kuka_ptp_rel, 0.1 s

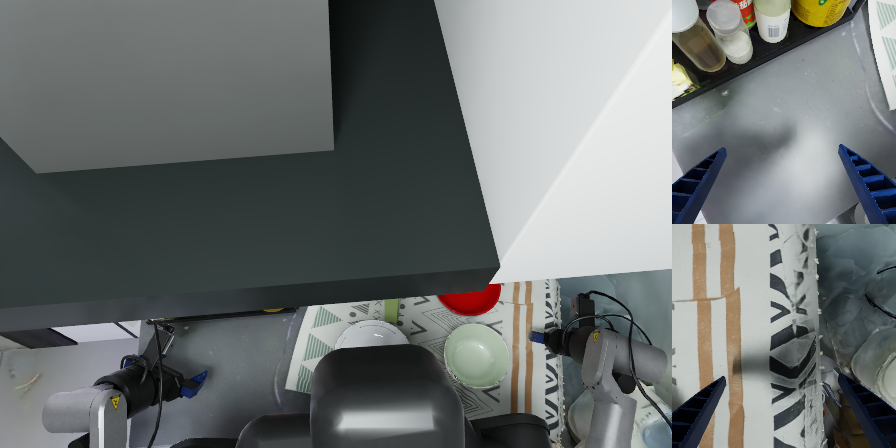R joints 8 -35 -32 -97 131 -81 81, 274 -505 24, 36 2 -93, -26 -96 -12, 102. L joints 26 41 33 -130 -108 -81 -63, 255 353 129, 43 -30 -85, -45 -89 9, 102. Camera -3 13 1244, 46 -1 -89, -7 -100 -2

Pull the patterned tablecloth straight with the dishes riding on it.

L: PTP_REL {A1 -3.00, A2 -1.40, A3 -5.84, A4 0.87, A5 -3.34, A6 -0.41, A7 0.02}
